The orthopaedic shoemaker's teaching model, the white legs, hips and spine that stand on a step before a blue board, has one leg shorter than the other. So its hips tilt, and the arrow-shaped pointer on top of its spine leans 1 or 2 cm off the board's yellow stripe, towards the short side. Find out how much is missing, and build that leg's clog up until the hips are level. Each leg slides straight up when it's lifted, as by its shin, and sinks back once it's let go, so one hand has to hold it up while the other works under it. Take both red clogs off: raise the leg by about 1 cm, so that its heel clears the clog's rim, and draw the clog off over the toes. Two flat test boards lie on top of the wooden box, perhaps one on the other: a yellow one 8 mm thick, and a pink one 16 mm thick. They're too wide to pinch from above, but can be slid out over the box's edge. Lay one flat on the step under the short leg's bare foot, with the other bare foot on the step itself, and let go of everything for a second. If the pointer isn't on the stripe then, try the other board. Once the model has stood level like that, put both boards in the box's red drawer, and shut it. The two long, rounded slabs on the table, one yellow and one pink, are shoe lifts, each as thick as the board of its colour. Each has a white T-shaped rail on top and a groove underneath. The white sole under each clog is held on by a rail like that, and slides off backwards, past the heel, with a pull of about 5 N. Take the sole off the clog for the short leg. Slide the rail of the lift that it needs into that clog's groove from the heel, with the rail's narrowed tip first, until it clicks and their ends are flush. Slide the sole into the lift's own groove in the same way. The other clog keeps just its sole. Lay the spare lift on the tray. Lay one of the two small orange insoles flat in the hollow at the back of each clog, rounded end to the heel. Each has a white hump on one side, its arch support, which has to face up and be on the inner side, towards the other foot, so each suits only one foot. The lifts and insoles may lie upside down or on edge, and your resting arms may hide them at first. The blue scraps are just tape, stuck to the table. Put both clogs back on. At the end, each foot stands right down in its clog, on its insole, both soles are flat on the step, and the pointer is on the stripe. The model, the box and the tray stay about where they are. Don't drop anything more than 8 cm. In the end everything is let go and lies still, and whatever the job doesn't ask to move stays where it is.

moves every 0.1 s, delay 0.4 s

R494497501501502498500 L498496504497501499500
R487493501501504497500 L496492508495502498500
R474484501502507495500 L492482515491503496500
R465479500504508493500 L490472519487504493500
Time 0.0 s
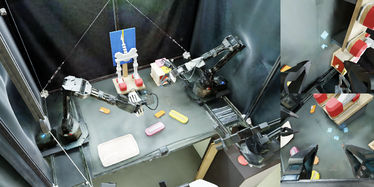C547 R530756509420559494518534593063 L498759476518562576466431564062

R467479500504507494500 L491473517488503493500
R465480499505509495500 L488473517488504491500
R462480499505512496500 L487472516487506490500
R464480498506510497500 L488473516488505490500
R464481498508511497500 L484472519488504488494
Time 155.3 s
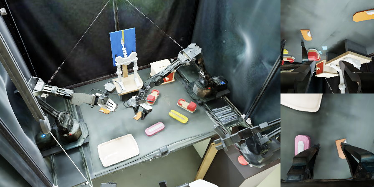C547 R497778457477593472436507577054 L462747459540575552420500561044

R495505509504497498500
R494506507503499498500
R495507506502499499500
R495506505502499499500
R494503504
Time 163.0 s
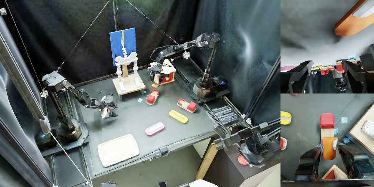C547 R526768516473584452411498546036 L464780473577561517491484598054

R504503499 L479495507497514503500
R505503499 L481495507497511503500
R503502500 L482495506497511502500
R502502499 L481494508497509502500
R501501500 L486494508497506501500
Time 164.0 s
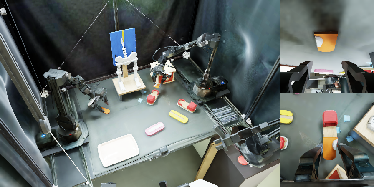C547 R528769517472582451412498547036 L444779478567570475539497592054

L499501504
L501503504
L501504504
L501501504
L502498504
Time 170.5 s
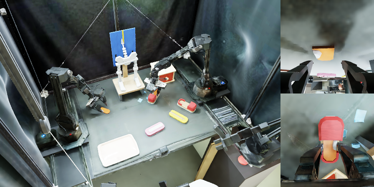C547 R525784511492599485409499542035 L441784480565571472543497590054

R496501498 L499510497
R496501498 L499510496
R497501498 L499508496497499500468
R497501498 L499505496497499500468
R496501498 L500500500500500500481
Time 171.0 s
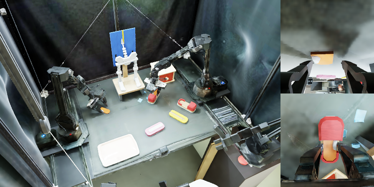C547 R525784511492599485409499542035 L441786481565571472543497590054

R496501498 L500500500500500500488
R496501498 L500500500500500500488
R496501498 L500500500500500500488
R496501498 L500496500
R496501498 L500491499
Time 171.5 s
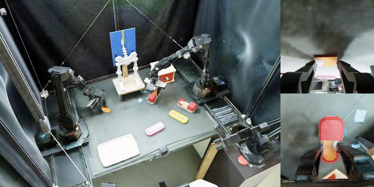C547 R524784511492599485409499542035 L441787481565570471543497590035

R496501498501499501514 L508485498499498500490
R496501498501499501512 L517481498499497500490
R497501498501499501510 L530484496500495500490
R497500498 L539489493500495500490
R498500498 L538493493500494501490
R498497498 L538496491499493501490
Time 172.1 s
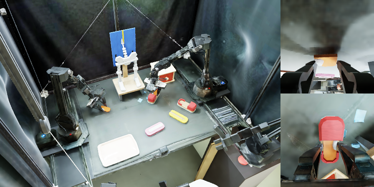C547 R524784511492599485409499541042 L442784481565571473541498591035

R498492498 L539498490499492500490
R498489499 L541499489498492500490
R498480499 L541500488498492500490
R497472499 L542501490499492500490
R495467500 L541501492499492500490
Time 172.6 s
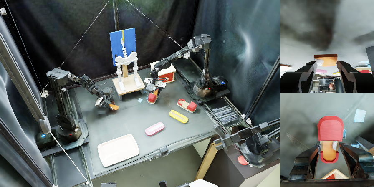C547 R524784511492599486409499541048 L458779480568571480532497595035

R495471499500499503500 L539504493499492500490
R495476500500500503500 L534508494498494500490
R495481500500500503500 L528510495498494500490
R494484500500500503500 L521508497498496500490
R494487501500500503500 L515511497499497501490
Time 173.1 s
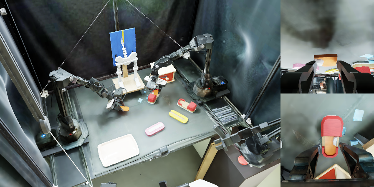C547 R525778511495599486409501541048 L476778476570570488520497598035

R495490500500501503500 L510513497
R495491500500501503500 L507514497
R495491501500501503500 L506512497
R495491500500500503500 L506512497499499500490
R496493501 L505512497
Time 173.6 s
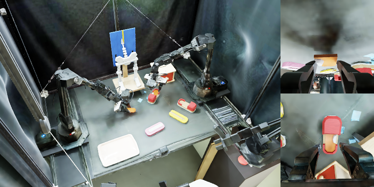C547 R526774511495599486408501540048 L485781475571570492513499599035

R497496500 L503512497
R498498500 L501512497
L501508497
L501506497
L500505496
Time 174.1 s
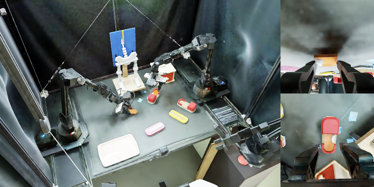C547 R524772511493599486408499540048 L487785475572569493512498599035

L500504496
L501504496
L500504496
L501503497
L500502498
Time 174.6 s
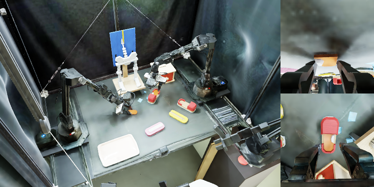C547 R524772511493599486408499540048 L487786475572569493511499599035

L500502498
hold
L500502498
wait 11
L500501499500501501514
L500501499500501501511
L500500500500500500506
hold
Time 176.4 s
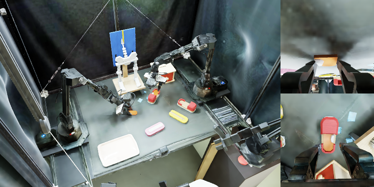C547 R524772511492599486409499540048 L487787474571570492512499599035

hold
hold
R497498495500502501500
R493496491499505501500
R485493482499510501500 L498494500
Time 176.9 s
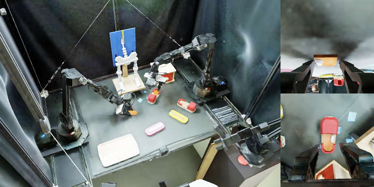C547 R524772511492599486409499540048 L488787474571570492512499599045

R478492474499514501500 L497489500
R474495472499517501500 L499479498500499500500
R472497475499518501500 L503469497500496499500
R472500478499518502505 L516472490501492499508
R473502480500517502505 L526481484501488499508
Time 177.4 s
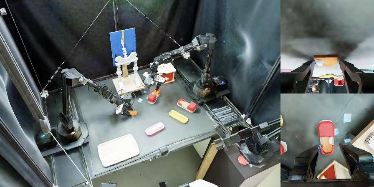C547 R520770508489598486414498551048 L487787474571570491512500599045

R482502485500511501500 L523488485500491499505
R484504486501509501500 L524489484500489499505
R483504486501512502500 L527489486500485499505
R483504485500511502500 L531487484501485499500
R483505483500512502500 L533485480501485498505
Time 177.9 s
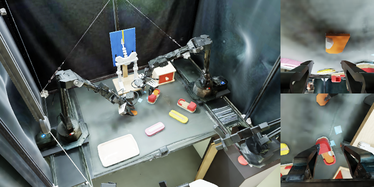C547 R509768500483598490433496574052 L493780469570571497504501600052

R482506482500513502500 L532486480501483499505
R483505483500511502500 L527489482499486501500
R490504488500505501500 L518492491499491500500
R496502493 L509493501500495499500
R498501496 L505493507500497498500
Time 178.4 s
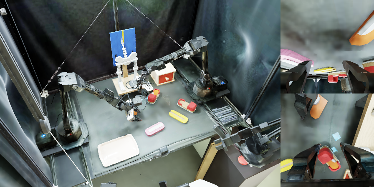C547 R502769496479598494451495587053 L503779460568572511484500599060

R498502496 L504494506
R498501497 L505494506
R498502497 L505494505
R499501497 L504495505
R500500497 L502496503
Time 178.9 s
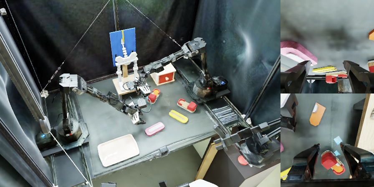C547 R499770493478597496458494591053 L508778455565574516476500597061

R500501498 L501498503
L500498503
L500498502
hold
hold
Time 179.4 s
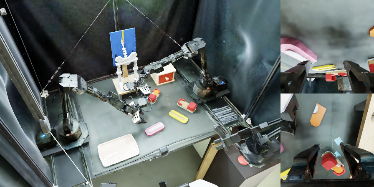C547 R499771493478597496457494590053 L509776456566573517475500597061

hold
hold
hold
hold
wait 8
R498501497500502501500 L503499494500498501500
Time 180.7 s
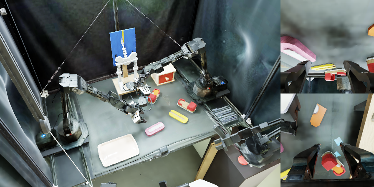C547 R499771492477597496457494590053 L509776456566573517475501597061

R495502495500505501500 L507498491500495501500
R490505488499509501500 L515497478500490501500
R485507483499513502500 L522496467502488501500
R487504487499509502500 L516500472503493501500
R486506485499511502500 L515505472504492500500
R482506483498515503500 L516509473504488499500
R479509479498518504500 L515515473504490499500
R480509477498518504500 L512519476504494499500
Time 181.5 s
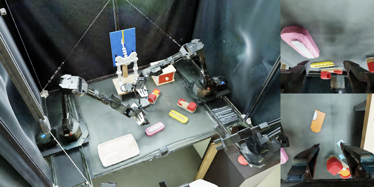C547 R496773489476597498470494595053 L514773450564573526461502592061

R486504486499511503500 L506516488504497500500
R487504488499509503500 L503512497503500501500
R486505490499510503500 L501511499
R487505490499510503500 L501511498
R490505491500507503500 L501509498
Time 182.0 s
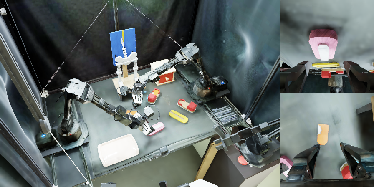C547 R489778481473596503496496600053 L519777440561570537447501585061

R493506494500504502500 L500508499
R495506495500502502500 L500506499
R495505497500502502500 L499507499
R495502497 L500506499
R496503498 L500506499
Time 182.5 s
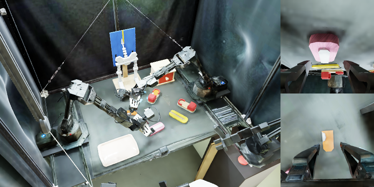C547 R485781478471596506511497599053 L520779440561569538447500585061

R496503499 L500504499
R497502499
R498500499 L501501498
R499498500
R499498500
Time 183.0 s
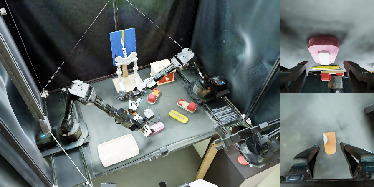C547 R484785477470595507513497599053 L520780440561570538447500585061

R499497500
R499498500
R499498500
R499497499
R500498499
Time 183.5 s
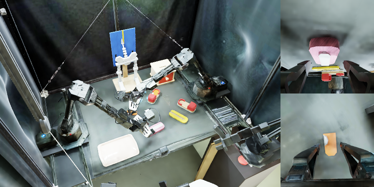C547 R484785476470595507513497599053 L520780440561570538448499585061

R500498499
R499498500
R499498501
hold
hold
hold
R499498500
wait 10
R500502502500497500500
R500504503500494500500
R500506503499495500500
R501509504
R502510506
R502511505
R503512505
R503514505
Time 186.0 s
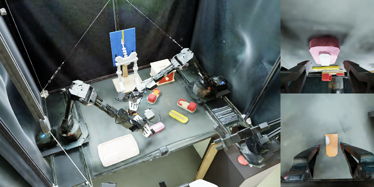C547 R483786475468595504508498600053 L520780440561570538448499585061

R504516506
R504517506
R505518506502500497500
R504518506
R505518506
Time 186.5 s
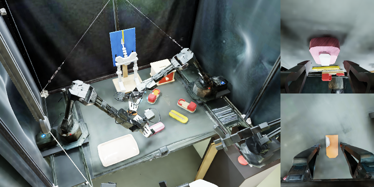C547 R482786475467594503507499600053 L520780440561570538448499585061

R504515506501501498470
R505514505501501498470
R504513506501501498482
R505512505
R505512505501500497500
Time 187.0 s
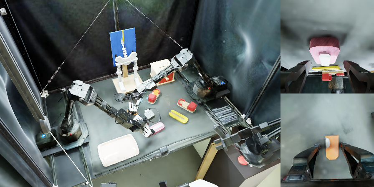C547 R482788475467594504507499600046 L520780440561570538448499585061

R505512505501500497500
R503510504
R503509505
R500500500500500500500
hold
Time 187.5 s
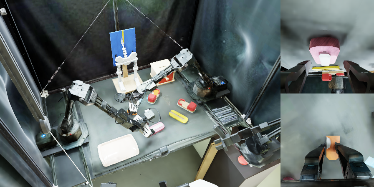C547 R482789476467594504507499600023 L520780440561570538448499585061

R500500501
R501499500
hold
R501499500500500500506
R501499500500500500506
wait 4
R501499500500500500523
R501499500500500500523
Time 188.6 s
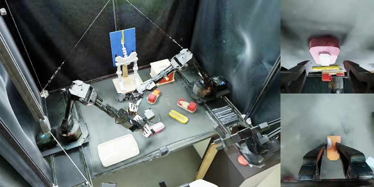C547 R482789476467594504507499600028 L520780440561570538448499585061

R500499500500500500512
hold
hold
hold
hold
R500499499500499500506
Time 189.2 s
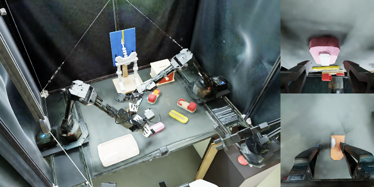C547 R483789476467594504507498600050 L520780440561570538448499585061

R499499500500500500506
R499499500
hold
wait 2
R500495499
R499488500
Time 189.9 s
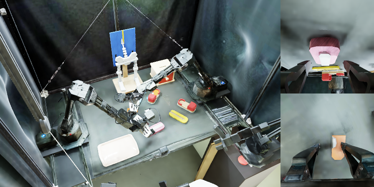C547 R483789476467594504507498600055 L520780440561570538448499585061

R499478500
R497466499
R495464499
R496470499
R496480498
R496486499
R496490498
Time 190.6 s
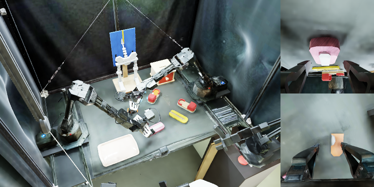C547 R484784476469595505507498600055 L520780440561570538448499585061

R495490498
R495490499
R495490498
R497492499
R498495499
R498497500
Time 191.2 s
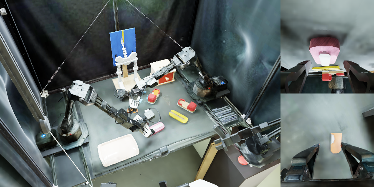C547 R484780476469595505507498600055 L520780440561570538448499585061

hold
hold
hold
hold
hold
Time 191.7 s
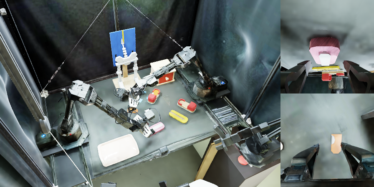C547 R483778476467594504507499600055 L520780440561570538448499585061

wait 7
R501503503
R502504506500501499500
R504508511501502499500
R506510514501503498500
R505509513
R504509510
R504510508
R504510506500502499500
R504510505
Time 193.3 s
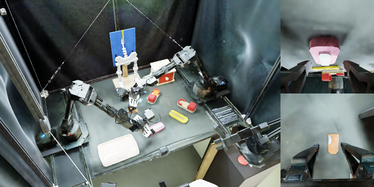C547 R483780479468595505509498600055 L520780440561570538448499585061

R504509504
R504511503
R504513502
R503512502
R503510502
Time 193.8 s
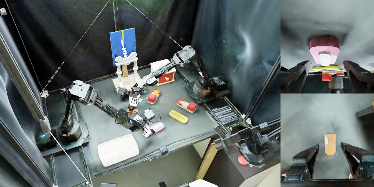C547 R484782481468595505510498599055 L520780440561570538448499585061

R505510501
R505511501
R504510502
R505511502
R504509501
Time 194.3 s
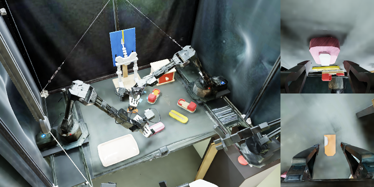C547 R483783481467594505510498599055 L520780440561570538448499585061

R503507500
R502504501
R501502501
hold
hold
hold
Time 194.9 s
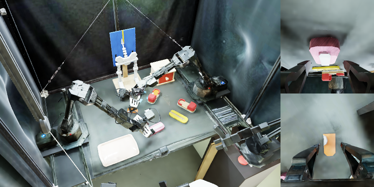C547 R485785482469595506511498599055 L520780440561570538448499585061

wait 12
R500503500
R500506500
R499507500
R500508500
R500508500
R501507501
R501505500
R501506500
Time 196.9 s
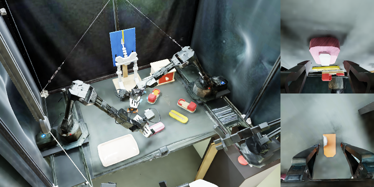C547 R484787482469595506511498599055 L520780440561570538448499585061

R501506501
R502506500
R501507501
R501506500
R501506500
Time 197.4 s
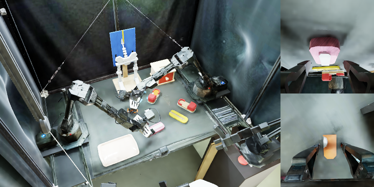C547 R484789482469595506511498599055 L520780440561570538448499585061

R501506501
R502506500500500499467
R502506501501500499467
R503505501501500499480
R503505501500500499488
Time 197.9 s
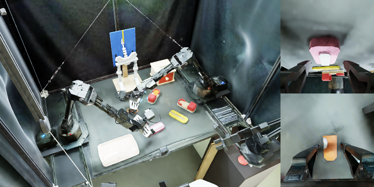C547 R484790482469595505511498599055 L520780440561570538448499585061

R503506500500500498488
R500500500500500500488
R500500500
hold
hold
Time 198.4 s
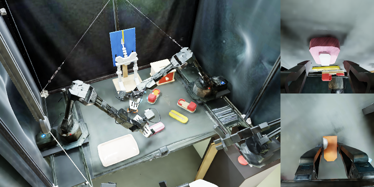C547 R484790482468595505511498599035 L520780440561570538448499585061

L499503500
L500506500
L499507500
L498510501
L498511501
L497512501
L497511501
L496512501
L496512501
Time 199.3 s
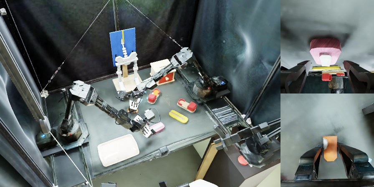C547 R484790482468595505511498599035 L520781440562569538447500585061

L496511501
L495511501
L495511502
L495512501
L495511501
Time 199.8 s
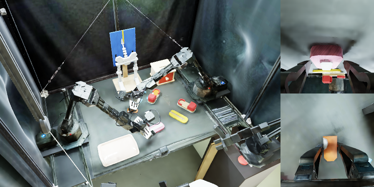C547 R484790482468595505511498599035 L521784439562569538448500585061

L495509501
L495507501
L495506501
L495506501
L495506501
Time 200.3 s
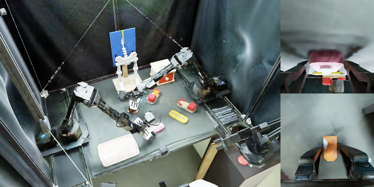C547 R484790482468595505511498599035 L521786439562569538448500585061

L495506501
L495505501
L496505502
L500500500500500500500
L500500500
hold
